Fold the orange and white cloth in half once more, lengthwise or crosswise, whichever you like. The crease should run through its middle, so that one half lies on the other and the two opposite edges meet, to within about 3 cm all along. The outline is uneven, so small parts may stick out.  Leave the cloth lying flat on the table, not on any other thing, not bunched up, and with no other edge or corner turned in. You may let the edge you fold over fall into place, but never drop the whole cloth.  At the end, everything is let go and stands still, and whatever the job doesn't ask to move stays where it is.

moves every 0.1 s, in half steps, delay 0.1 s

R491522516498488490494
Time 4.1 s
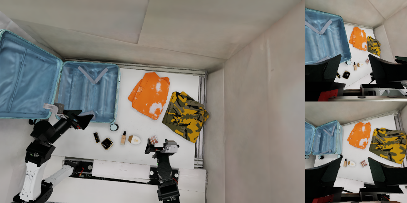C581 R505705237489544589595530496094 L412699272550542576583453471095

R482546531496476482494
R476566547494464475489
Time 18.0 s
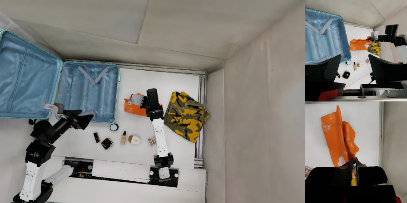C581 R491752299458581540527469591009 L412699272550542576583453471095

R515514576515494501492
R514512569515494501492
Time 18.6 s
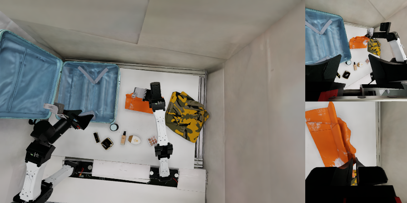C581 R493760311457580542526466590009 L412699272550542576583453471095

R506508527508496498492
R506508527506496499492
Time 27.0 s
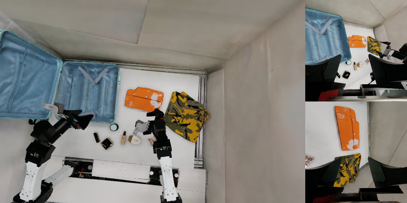C581 R500735270462566564520438576095 L412699272550542576583453471095

done
